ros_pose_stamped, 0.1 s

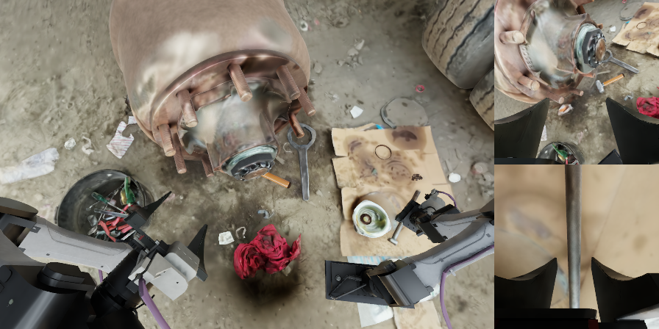R 224 -600 30, 40 -24 -88, -52 -85 0, 50. L 103 132 633, 84 -48 -25, -54 -70 -47, 87. Camera 58 -1 1042, 33 7 -94, 9 -99 -4
right_pose: {position: {x: 0.2240, y: -0.6001, z: 0.0301}, orientation: {x: 0.933, y: -0.264, z: 0.235, w: 0.065}}
right_gripper: {position: 0.0503}
left_pose: {position: {x: 0.1025, y: 0.1315, z: 0.6330}, orientation: {x: 0.689, y: -0.389, z: 0.611, w: 0.002}}
left_gripper: {position: 0.0868}

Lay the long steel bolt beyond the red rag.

right_pose: {position: {x: 0.2248, y: -0.6010, z: 0.0278}, orientation: {x: 0.933, y: -0.265, z: 0.236, w: 0.063}}
right_gripper: {position: 0.0500}
left_pose: {position: {x: 0.1027, y: 0.1317, z: 0.6328}, orientation: {x: 0.689, y: -0.389, z: 0.611, w: 0.002}}
